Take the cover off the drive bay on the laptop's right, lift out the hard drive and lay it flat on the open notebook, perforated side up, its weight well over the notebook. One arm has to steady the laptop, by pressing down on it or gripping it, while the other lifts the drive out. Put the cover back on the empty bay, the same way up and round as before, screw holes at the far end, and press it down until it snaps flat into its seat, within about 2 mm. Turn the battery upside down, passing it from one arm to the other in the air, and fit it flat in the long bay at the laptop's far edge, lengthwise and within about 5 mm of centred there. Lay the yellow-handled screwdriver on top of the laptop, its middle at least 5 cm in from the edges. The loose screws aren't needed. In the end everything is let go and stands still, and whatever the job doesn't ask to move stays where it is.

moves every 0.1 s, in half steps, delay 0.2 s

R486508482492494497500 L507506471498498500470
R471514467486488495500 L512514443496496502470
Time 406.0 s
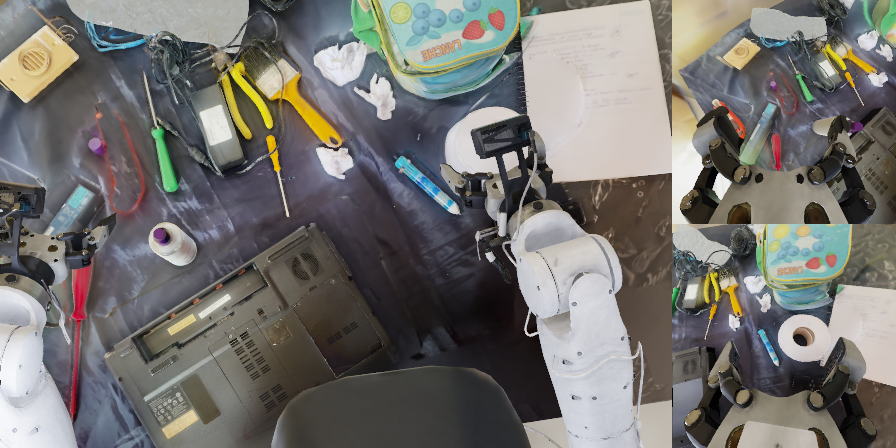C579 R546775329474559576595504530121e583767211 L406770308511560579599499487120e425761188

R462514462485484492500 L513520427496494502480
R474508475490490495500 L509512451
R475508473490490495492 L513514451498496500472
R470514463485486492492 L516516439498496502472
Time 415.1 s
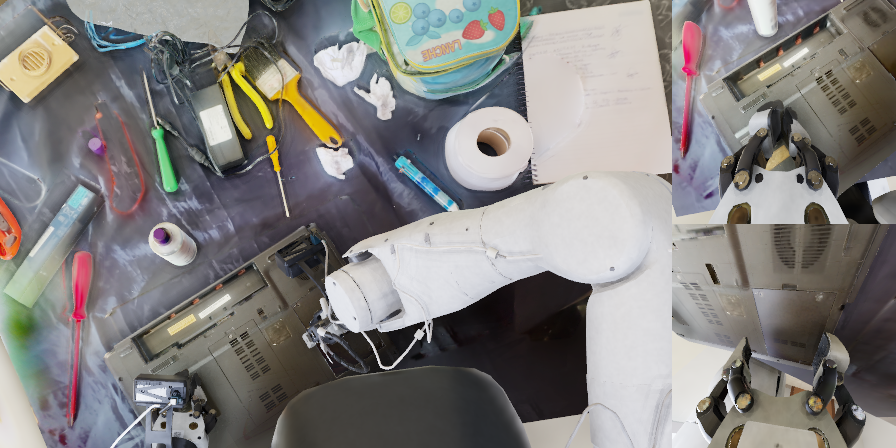C579 R495809269479597488583524549090e561688286 L443807251503563577600500497000e459727136

R500480498 L500508496
R512482505 L500508496
R510488505 L500508496
R508502505510500485514 L500508496
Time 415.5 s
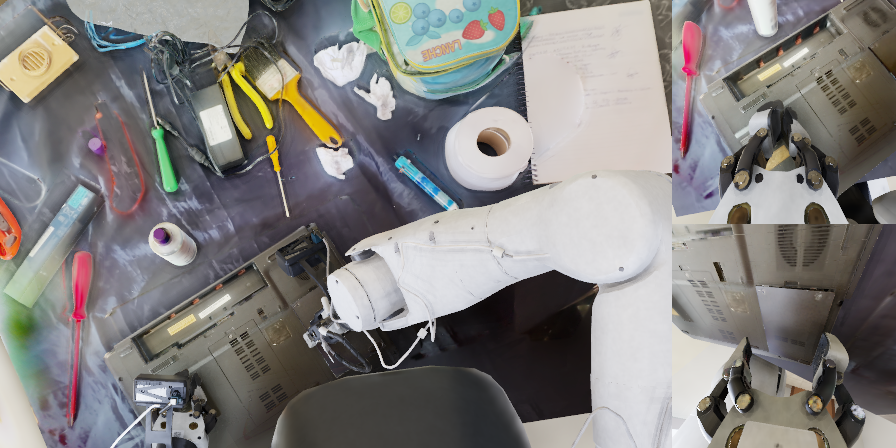C579 R495806269478597487583526550088e561686286 L443807251503563577600500497000e459727136

R504510502519500472500 L500508496
R494512497519498470496 L500508496
R496512500517498470488 L500508496
R494514499512498483492 L500508496
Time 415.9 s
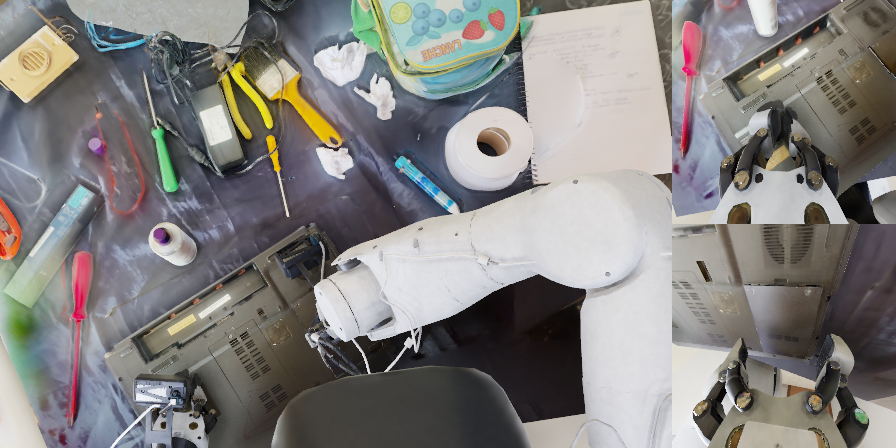C579 R497807270491599495586510551098e556685285 L443807251503563577600500497000e459727136

R492514499505498494500e459496488 L500508496
R500510500e469490489 L500508496
R502508504 L500508496
R502512504 L500508496
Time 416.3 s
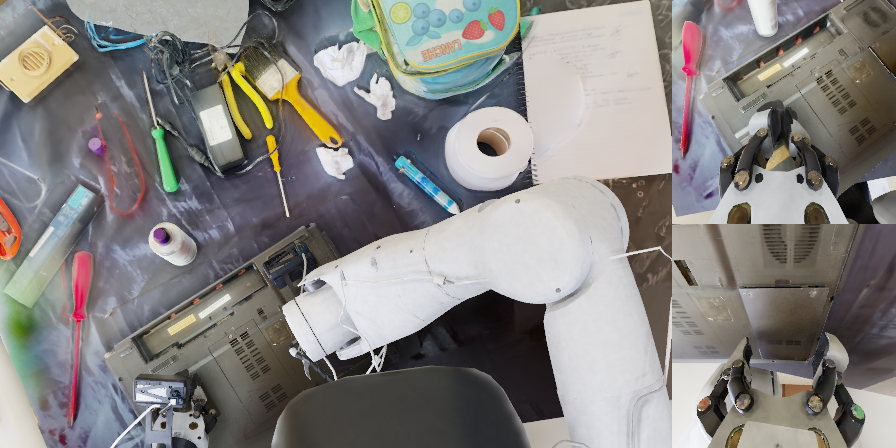C579 R497810269502600501585498552088e545686283 L443807251503563577600500497000e459727136

R500512502 L500508496
R498506500 L500508496
L500508496
L500508496
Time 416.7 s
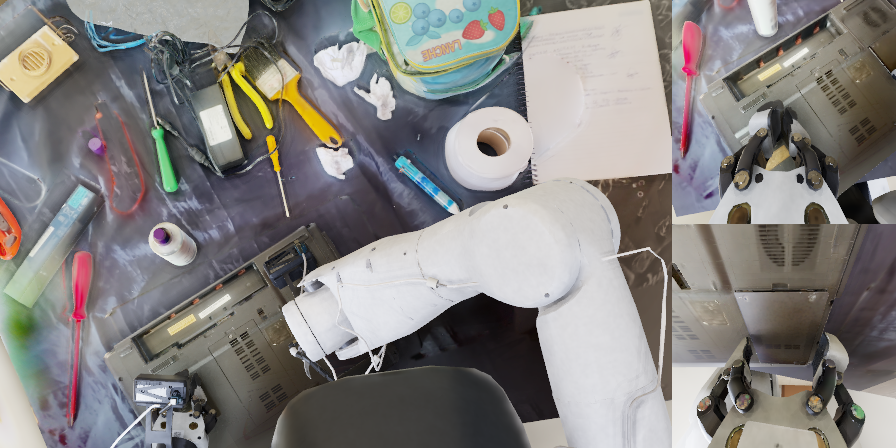C579 R497811270503600501585497552088e543686282 L443807251503563577600500497000e459727136

L500508496
L500508496
L500508496
L500508496
L500508496
L500508496
L500508496
L500508496
L500508496
L500508496
R500500500502500498487 L500508496
R500500500502500498487 L500508496
R502502502500500500491 L500508496
R504500502500500500495 L500508496
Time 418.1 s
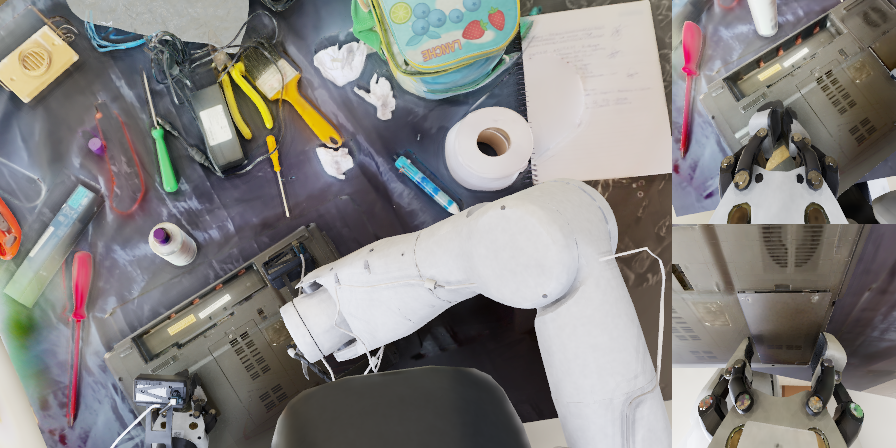C579 R496811270503600502585496552080e543686282 L443807251503563577600500497000e459727136

R504500500500500500495 L500508496
R504500500 L500508496
R504500500500502500483 L500508496
R504500500 L500508496
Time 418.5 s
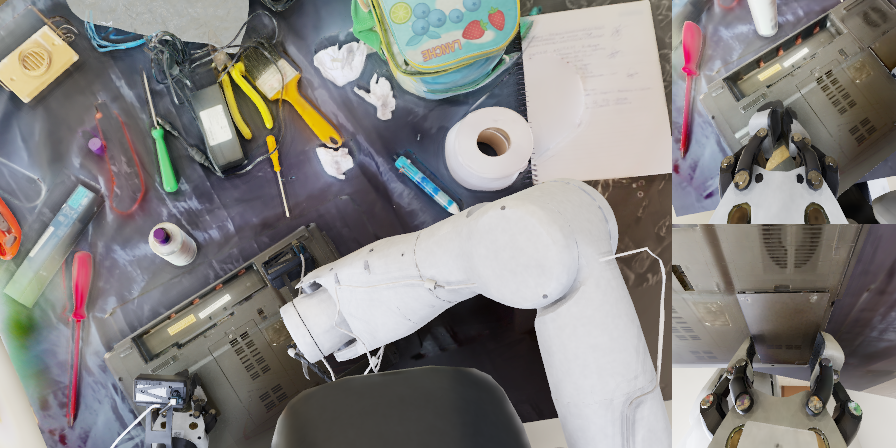C579 R496811270503600502585497552080e543686282 L443807251503563577600500497000e459727136

L500508496
L500508496
L500508496
L500508496
L500508496
L500508496
L500508496
L500508496
L500508496
L500508496
L500508496
L500508496
L500508496
L500508496
L500508496
L500508496
L500508496
L500508496
R502492500 L500508496
R502482500 L500508496
R476482483498498502490 L500508496
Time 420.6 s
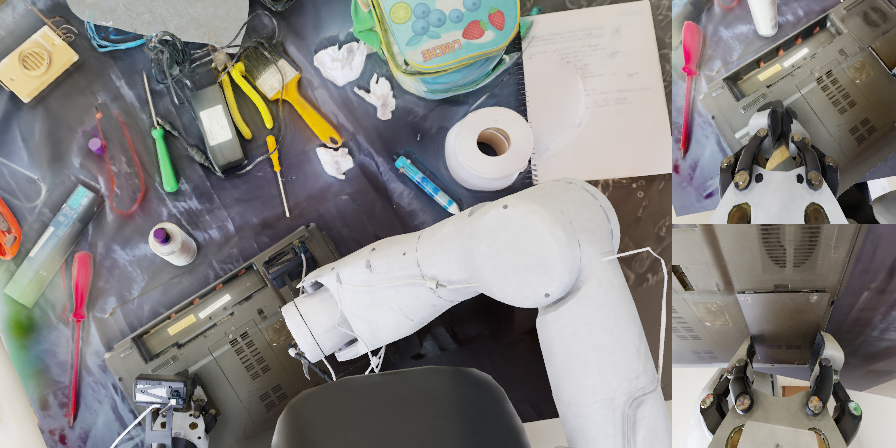C579 R497810270502600502586497551080e543686282 L443807251503563577600500497000e459727136

R443484466495496508490 L500508496
R445490466497496508490 L500508496
R445496466e463506486 L500508496
R440500462e452512481 L500508496
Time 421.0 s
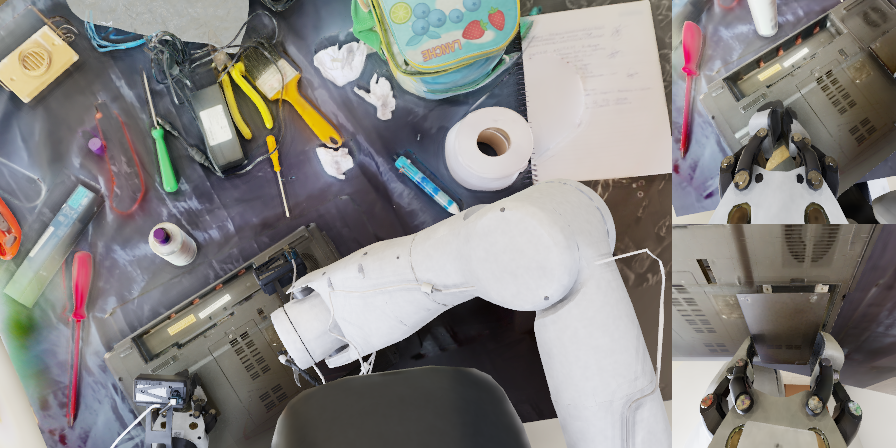C579 R492808267502600500585498552080e541685281 L443807251503563577600500497000e459727136

R436500459 L500508496
R447500467 L500508496
R455500471 L500508496
R462502476 L500508496
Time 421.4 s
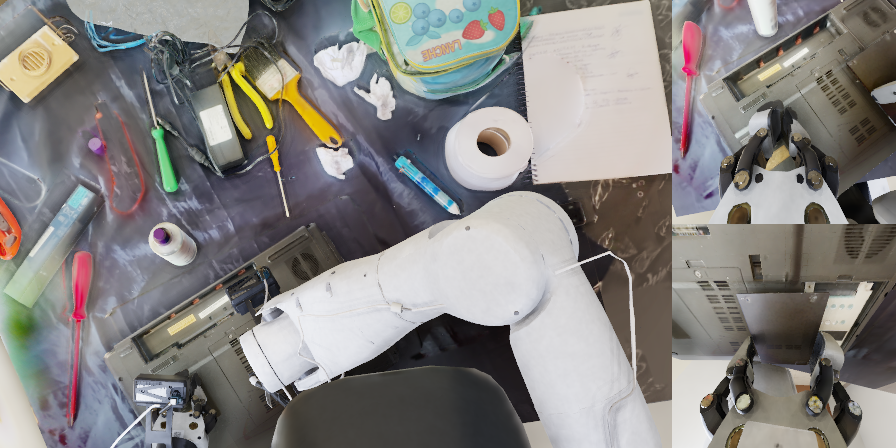C579 R483808260501600501585499552079e534687278 L443807251503563577600500497000e459727136

R468502481 L500508496
R472502483 L500508496
R475500485 L500508496
R481500488 L500508496
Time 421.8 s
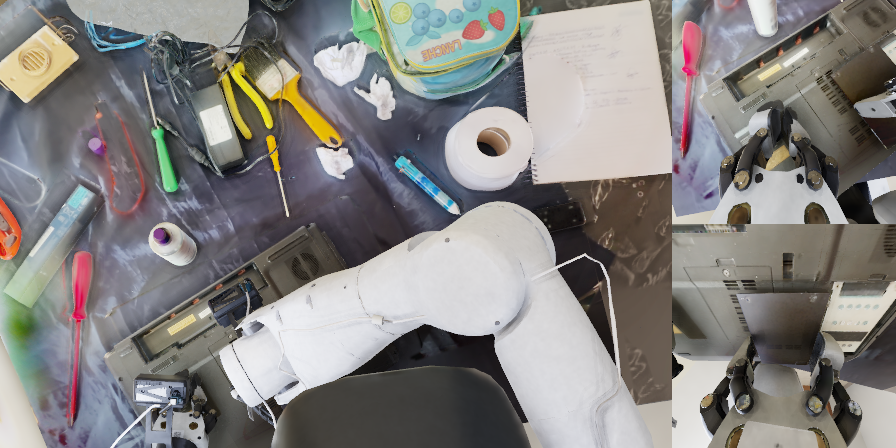C579 R478809257501600501585499552079e530690277 L443807251503563577600500497000e459727136

R487504493 L500508496
R488508495 L500508496
R490512497 L500508496
R490512497 L500508496
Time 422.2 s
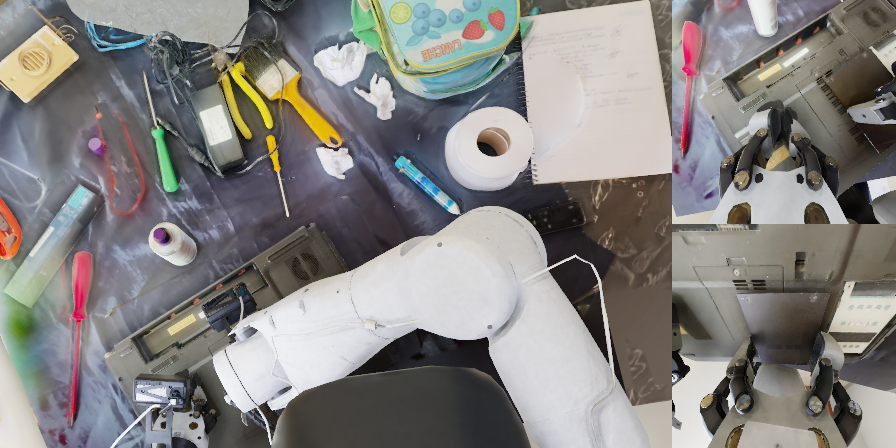C579 R476809255501600501585499552079e529691276 L443807251503563577600500497000e459727136

R490508495 L500508496
R490502495 L500508496
R490500495 L500508496
R490500495 L500508496
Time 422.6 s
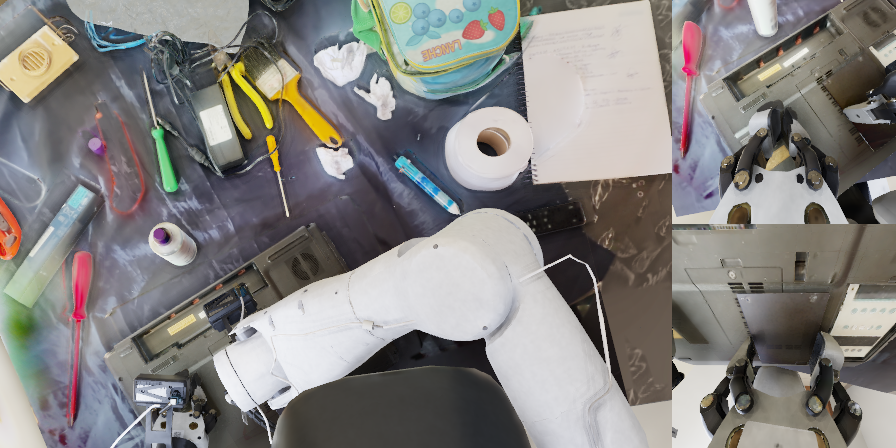C579 R476811255501600501585499552079e528692276 L443807251503563577600500497000e459727136

R490500495 L500508496
R490500495 L500508496
R490500495 L500508496
R490500495 L500508496
R490500495 L500508496
R490500495 L500508496
R490500495 L500508496
R490500495 L500508496
R490500495 L500508496
R490500495500500502514 L500508496
R490500495500500502510 L500508496
R490500495500498504507 L500508496
R492500497 L500508496
L500508496
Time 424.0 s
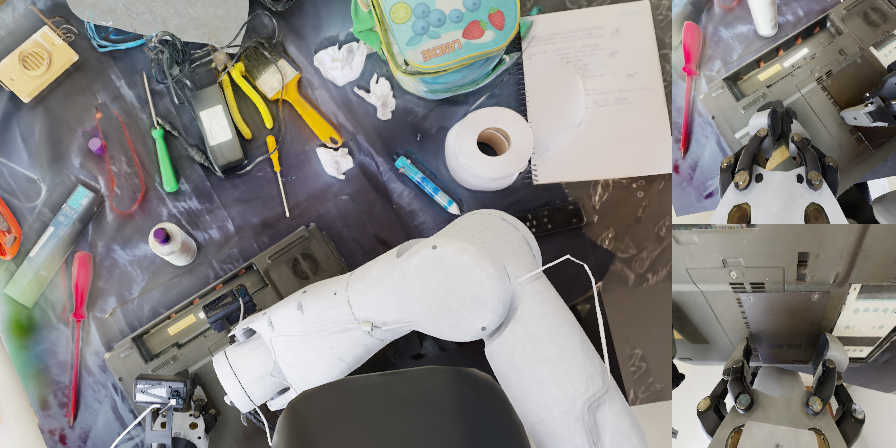C579 R475811255500600501585500552089e528692276 L443807251503563577600500497000e459727136

L500508496
R511488509 L500508496
R524478519 L500508496
R543484534500500500484 L500508496
R552494541500500500484 L500508496
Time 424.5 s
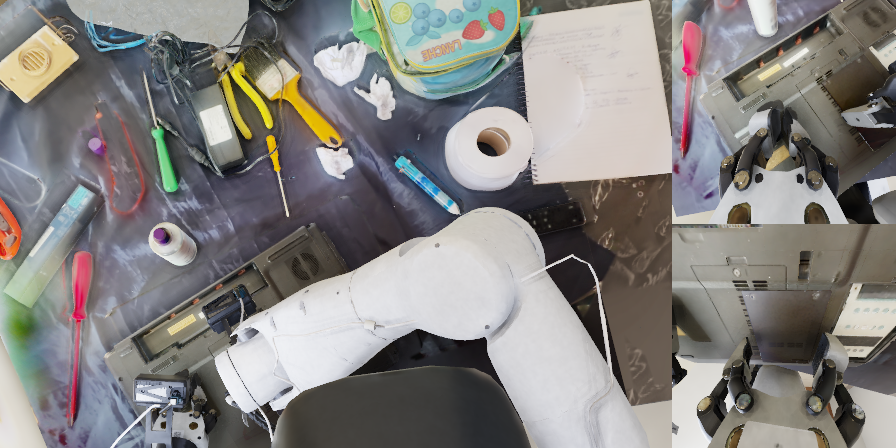C579 R476810256500600500585500553089e529691276 L443807251503563577600500497000e459727136

R556502542500500498489 L500508496
R537502528 L500508496
R530500521500500500487 L500508496
R528500519500500500487 L500508496
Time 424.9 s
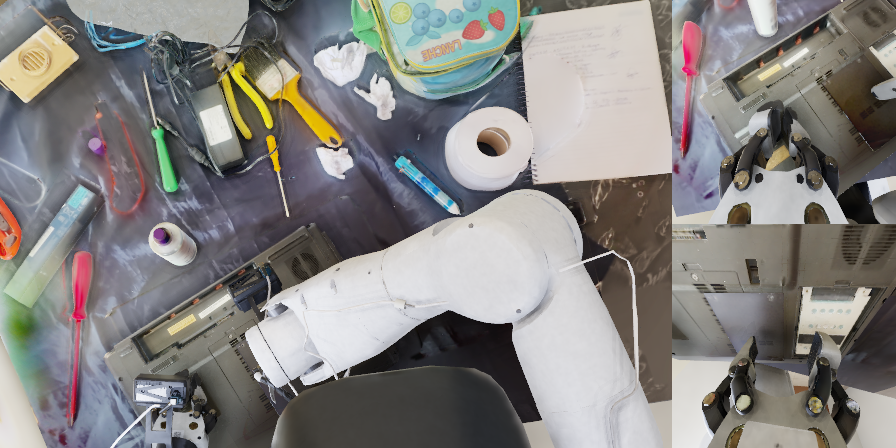C579 R485809263500600500585500553073e536687279 L443807251503563577600500497000e459727136

R530500521500500500492 L500508496
R524500517 L500508496
R520500516 L500508496
R517500512 L500508496
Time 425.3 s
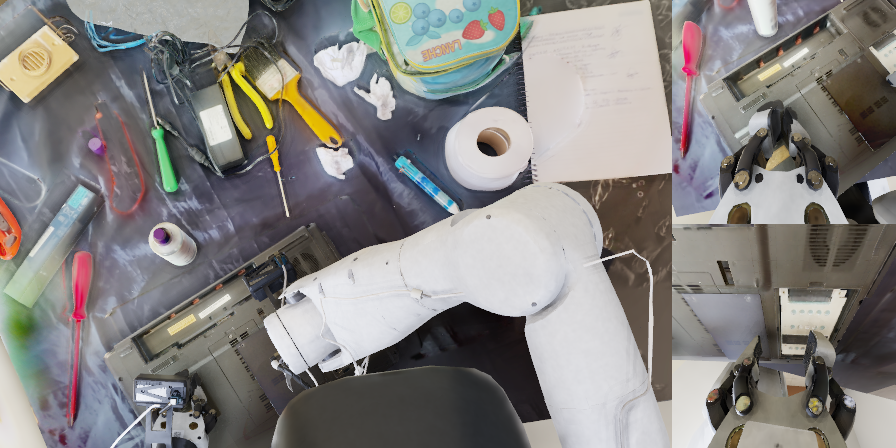C579 R490809266499600500585501553060e540685281 L443807251503563577600500497000e459727136

R513500509 L500508496
R513502509 L500508496
R513502509 L500508496
R515500510 L500508496
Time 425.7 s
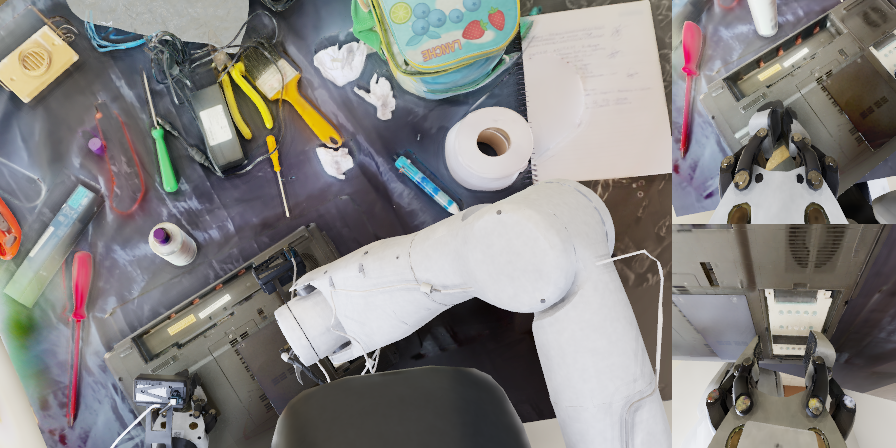C579 R493809268499600500585501553060e542684281 L443807251503563577600500497000e459727136

R509500507 L500508496
R506500505 L500508496
L500508496
L500508496
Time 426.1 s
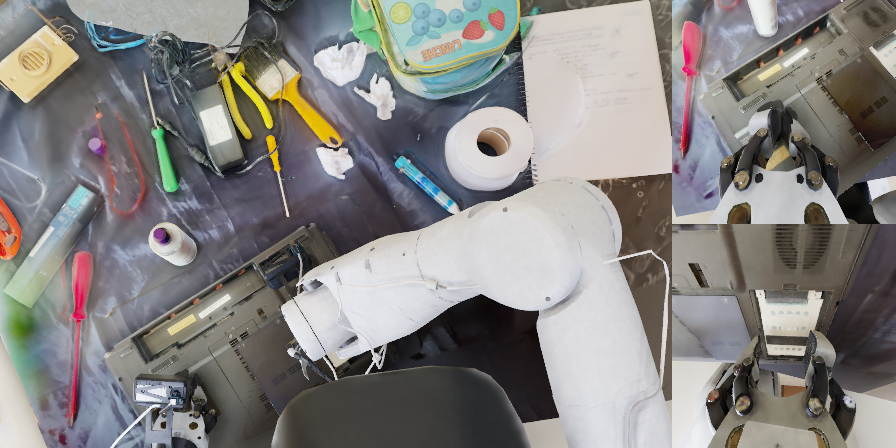C579 R495809269499600500585501553060e543684282 L443807251503563577600500497000e459727136

L500508496
L500508496
L500508496
L500508496
L500508496
L500508496
L500508496
L500508496
L500508496
L500508496
R502506500 L500508496
R504510500 L500508496
R502510502 L500508496
R502510502 L500508496
R504512502 L500508496
R504512502 L500508496
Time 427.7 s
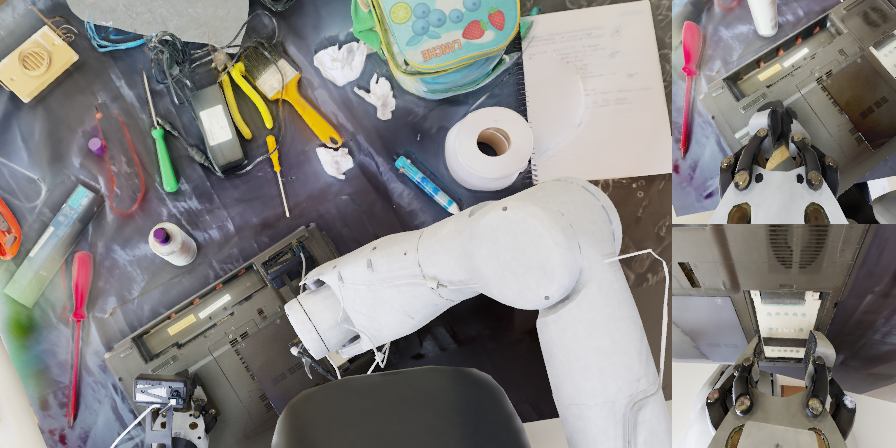C579 R496811270499600500585501553060e543684282 L443807251503563577600500497000e459727136

R500508502500500498505 L500508496
R500506502500500498505 L500508496
R500506502502500500509 L500508496
R502508504502500500508e506512505 L500508496
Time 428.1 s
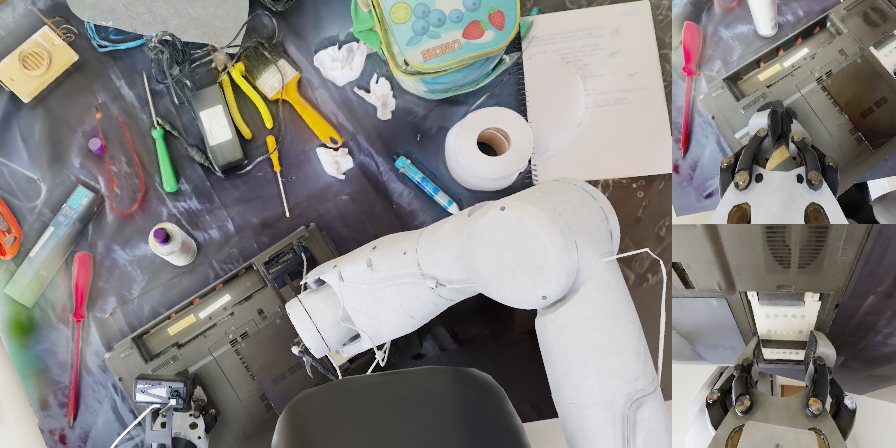C579 R496812270500600499585501553063e543685282 L443807251503563577600500497000e459727136

R502506502502500500506 L500508496
R500500500 L500508496
R500500500 L500508496
L500508496
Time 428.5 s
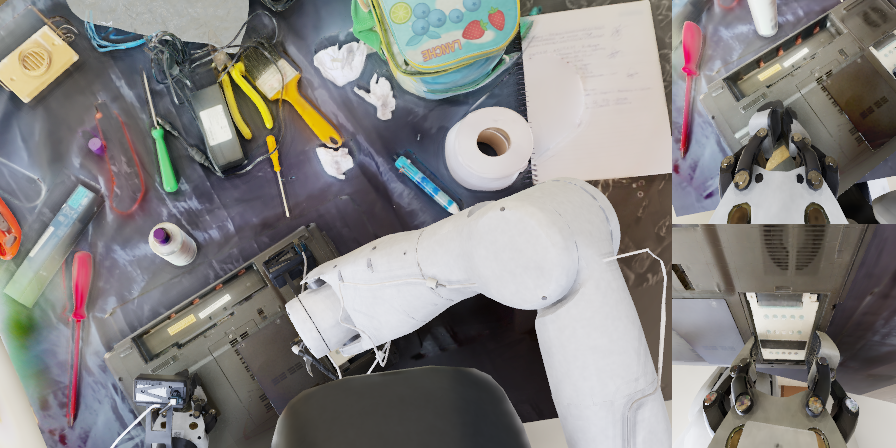C579 R496812270500600500585500553070e543685282 L443807251503563577600500497000e459727136

L500508496
R500502500 L500508496
R500506500 L500508496
R500508500500500500496 L500508496
R500510500 L500508496
R500506500500500500490 L500508496
R500502500500500500491 L500508496
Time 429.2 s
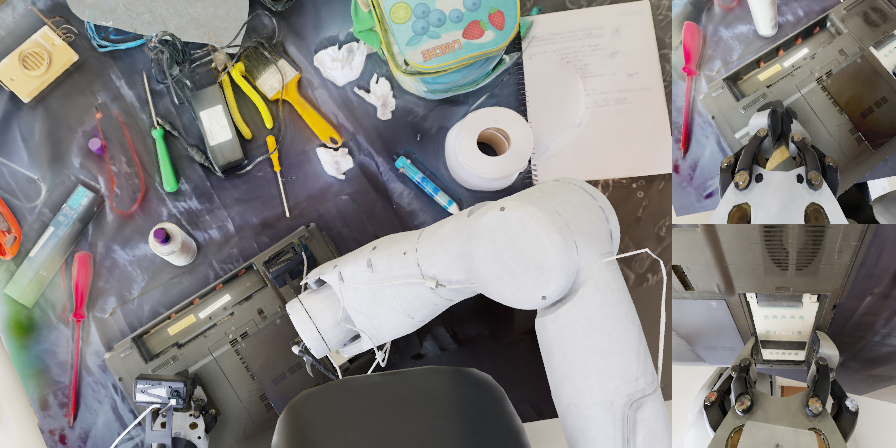C579 R496812270500600500585500553067e543685282 L443807251503563577600500497000e459727136

R500502500500500500484 L500508496
R500502500500500500484 L500508496
R500502500500500500484e508510505 L500508496
Re508508505 L500508496
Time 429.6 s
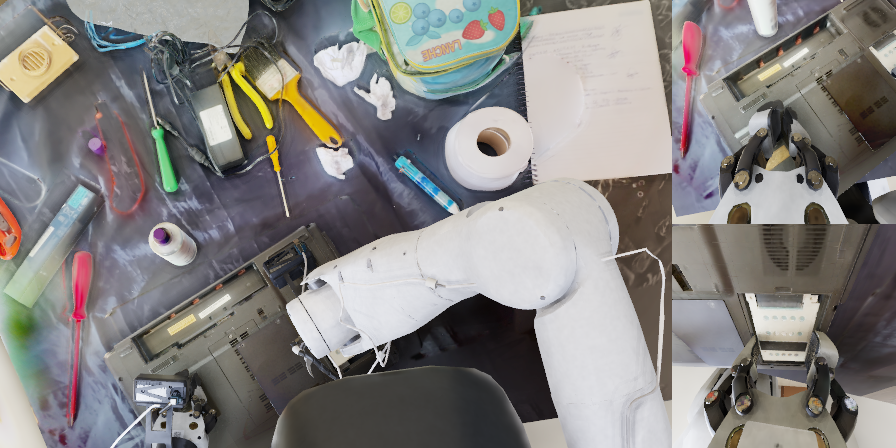C579 R496812270500600500585500553067e543686282 L443807251503563577600500497000e459727136

L500508496
L500508496
L500508496
L500508496
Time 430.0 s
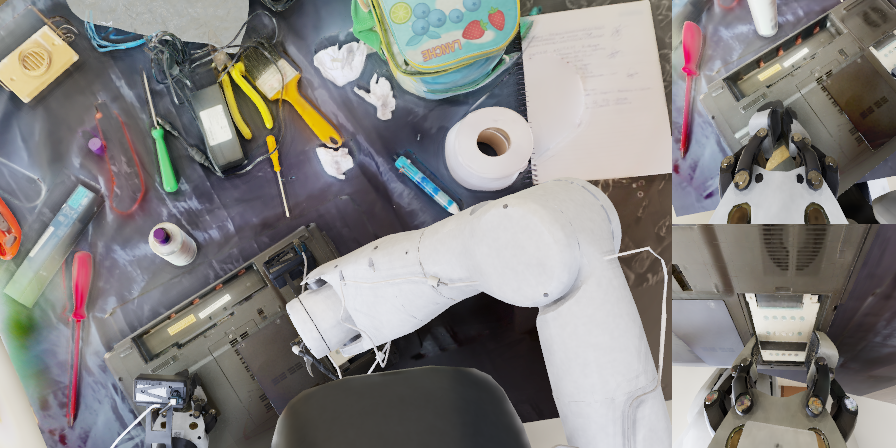C579 R496812270500600500585500553067e544686282 L443807251503563577600500497000e459727136

L500508496
L500508496
L500508496
L500508496
L500508496
L500508496
L498508496
R500500500 L500508496
R500498500 L500508496
R500496500 L498508496
R500494500 L498508496
R500492500 L500508496
R500492500 L500508496
R500490500 L500508496
R500490500 L500508496
R500492500 L498508496
R500496500 L498508496
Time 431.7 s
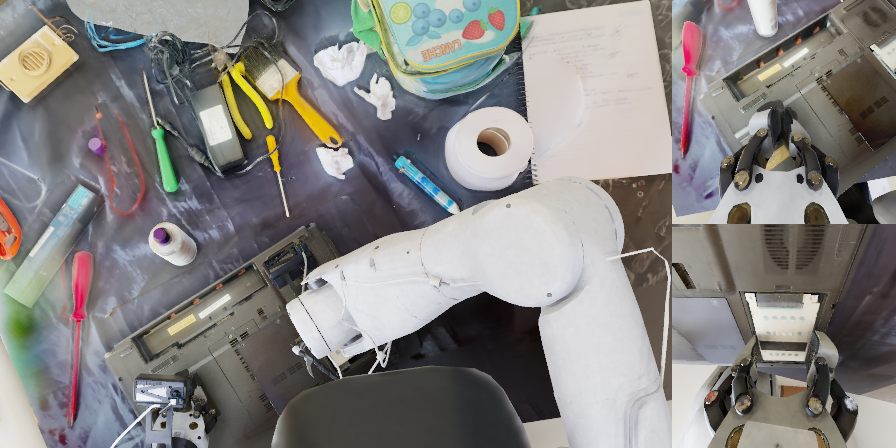C579 R496811270500600500585500553067e544685282 L443807251503563577600500497000e459727136

L500508496
L500508496
L498508496
L500508496
L500508496
L500508496
L498508496
L498508496
L500508496
L500508496
L500508496
R500494500 L500508496
R500490500 L498508496
R500488500 L498508496
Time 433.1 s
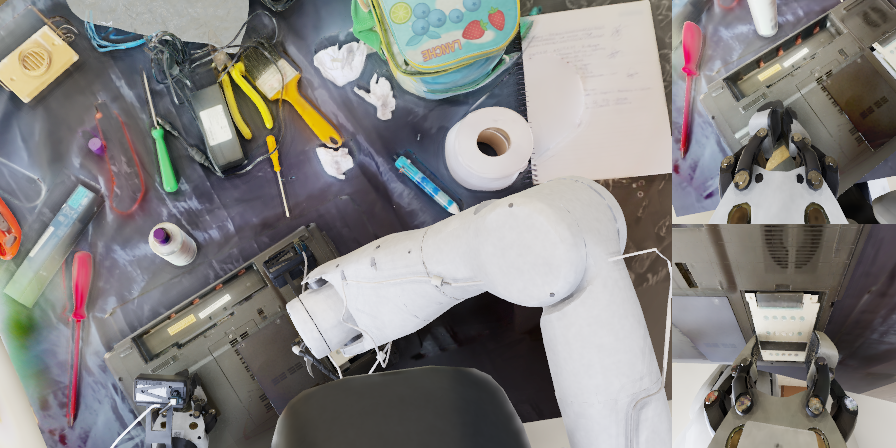C579 R496810270500600500585500553067e545685282 L443807251503563577600500497000e459727136

R500488500 L500508496
R500460500 L500508496
R500430500 L500508496
R497416506 L500508496
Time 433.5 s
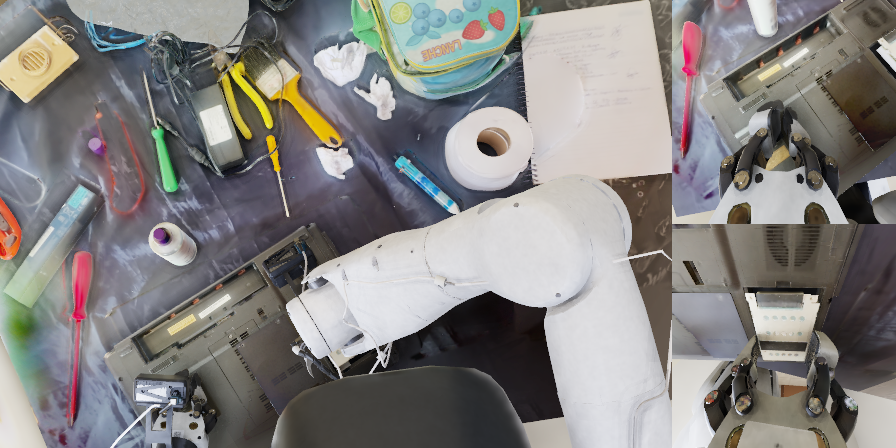C579 R497807270500600500585500553067e546681282 L443807251503563577600500497000e459727136

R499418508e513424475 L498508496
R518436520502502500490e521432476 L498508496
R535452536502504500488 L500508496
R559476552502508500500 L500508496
